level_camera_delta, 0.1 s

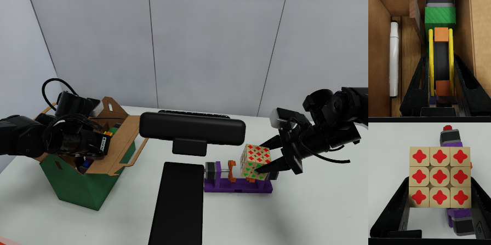R 182 427 390, -78 62 11, 15 1 99, 55. L -223 462 482, 18 71 68, 96 2 -28, 24. Camera 593, 0 63 78, 100 0 0

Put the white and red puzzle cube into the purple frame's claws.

R491495519501494502459 L499506498498500501476
